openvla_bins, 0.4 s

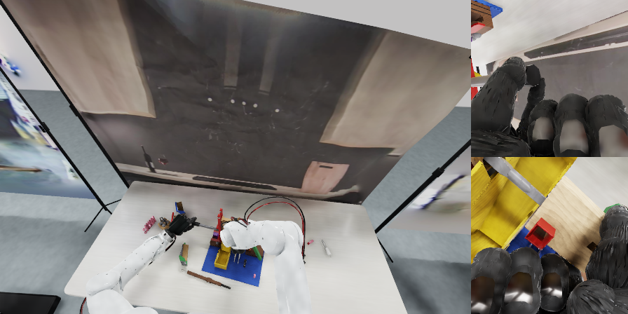R 34 419 1190, 31 -31 90, 12 -93 -36, 46, tips -13 -111 187, -15 -174 186, -4 -125 121, 9 -127 110, 20 -126 101. L -231 368 1236, 77 29 57, 22 -96 18, 17, tips 6 125 183, 0 162 182, 1 125 124, 13 124 111, 23 124 101. Camera 1274, 1 -71 -71

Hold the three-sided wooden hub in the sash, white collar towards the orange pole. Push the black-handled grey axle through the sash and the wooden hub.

128 128 128 128 128 128 0 128 128 128 128 128 128 128 128 128 128 128 128 128 128 128 136 129 127 128 128 128 0 128 128 128 128 128 128 128 128 128 128 128 128 128 128 128
